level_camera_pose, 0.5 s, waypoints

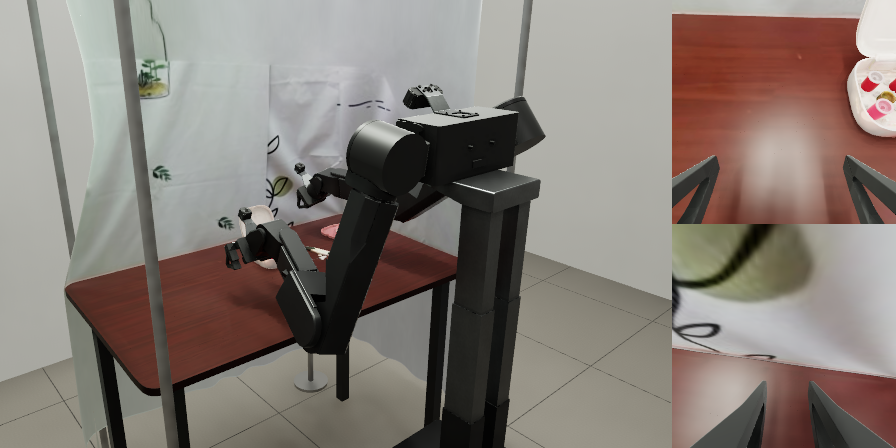R -108 609 1863, -45 66 60, 71 -14 69, 31. L -236 614 1417, -49 64 59, 77 0 64, 97. Camera 699, 0 34 94, 100 0 0
R473652716455566560571486569031 L441654604451564559577500564097

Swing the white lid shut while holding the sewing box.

R462652707430562536535487593032 L441654604451564558577500564100
